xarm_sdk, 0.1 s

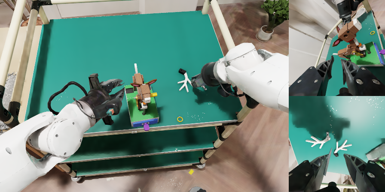R 640 -234 63, 47 22 -85, -46 89 -2, 42. L 553 44 179, 72 -55 -42, -60 -18 -78, 22. Camera 179 6 746, 51 -5 -86, -9 -100 1
right.set_servo_cartesian([639.6, -234.4, 63.2, -178.4, 31.5, -151.6])
right.set_gripper_position(412)
left.set_servo_cartesian([553.2, 44.3, 179.3, -118.4, -27.0, -113.4])
left.set_gripper_position(218)

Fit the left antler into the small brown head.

right.set_servo_cartesian([641.8, -233.4, 58.9, -178.7, 31.6, -152.1])
right.set_gripper_position(413)
left.set_servo_cartesian([553.2, 44.6, 179.3, -118.4, -27.0, -113.4])
left.set_gripper_position(225)
